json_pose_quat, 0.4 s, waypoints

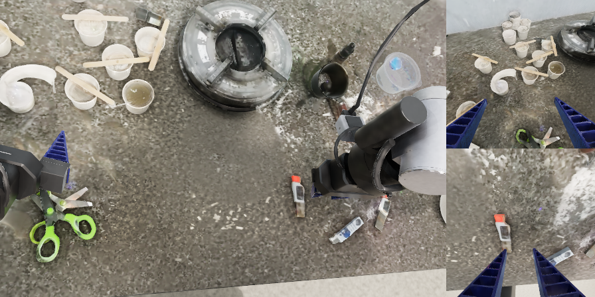R 263 -175 53, 0 1 -100, -9 -100 -1, 41. L 345 318 178, 79 -22 -57, -27 -96 -1, 103. Camera 155 195 717, 27 -26 -93, -7 -97 25
{"right": {"position": [0.263, -0.175, 0.053], "rotation": [0.003, -0.999, 0.045, 0.000], "gripper": 0.041}, "left": {"position": [0.345, 0.318, 0.178], "rotation": [0.062, 0.876, -0.123, 0.462], "gripper": 0.103}}

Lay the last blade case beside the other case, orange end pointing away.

{"right": {"position": [0.228, -0.331, 0.054], "rotation": [-0.002, -0.974, 0.228, 0.003]}}
